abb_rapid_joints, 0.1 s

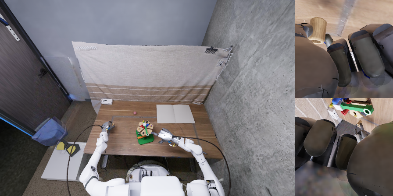R joints -62 -41 5 -132 -40 37 27, 419 -34 278, 23 48 -85, -65 -57 -50, 92, tips -25 -114 238, -28 -219 239, 4 -138 136, 28 -137 128, 36 -151 114. L joints 41 56 29 -81 3 17 3, 659 445 76, 35 -35 -87, 72 69 1, 21, tips -52 153 219, -52 183 221, -24 140 124, -1 144 121, 16 150 113. Camera -42 73 1317, 67 -2 -74, -2 -100 1
T_ROB_R: MoveAbsJ [-61.6,-41.0,5.3,-131.6,-39.9,37.1,27.1], vmax, fine, tool0;
T_ROB_R: g_MoveTo 92.2;
T_ROB_R: Set_thumb [-24.8,-114.2,238.3];
T_ROB_R: Set_index [-28.2,-219.4,238.6];
T_ROB_R: Set_middle [3.7,-138.2,136.1];
T_ROB_R: Set_ring [28.2,-136.9,127.7];
T_ROB_R: Set_little [36.3,-150.8,114.1];
T_ROB_L: MoveAbsJ [40.8,56.0,29.0,-81.0,2.7,17.0,3.4], vmax, fine, tool0;
T_ROB_L: g_MoveTo 20.9;
T_ROB_L: Set_thumb [-52.3,153.1,219.2];
T_ROB_L: Set_index [-51.5,183.1,221.2];
T_ROB_L: Set_middle [-24.2,140.1,124.4];
T_ROB_L: Set_ring [-0.8,144.2,121.4];
T_ROB_L: Set_little [16.0,150.4,113.2];

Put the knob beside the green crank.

T_ROB_R: g_MoveTo 94.0;
T_ROB_R: Set_thumb [-24.8,-114.5,238.4];
T_ROB_R: Set_index [-27.9,-218.9,238.6];
T_ROB_R: Set_middle [3.6,-138.3,135.9];
T_ROB_R: Set_ring [28.3,-136.8,127.9];
T_ROB_R: Set_little [36.3,-150.9,114.0];
T_ROB_L: MoveAbsJ [46.2,61.5,26.1,-92.4,0.8,18.1,2.4], vmax, fine, tool0;
T_ROB_L: g_MoveTo 0.0;
T_ROB_L: Set_thumb [-52.4,153.0,219.2];
